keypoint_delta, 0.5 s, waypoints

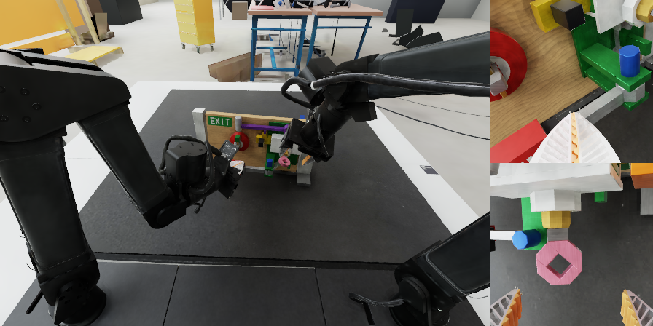R 123 337 420, -25 91 33, 93 32 -18, 56. L -14 375 436, 60 23 76, 73 22 -64, 0. Camera 487, 0 65 76, 100 0 0

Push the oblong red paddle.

R501484502492491510500497510 L511527477408498554398507536
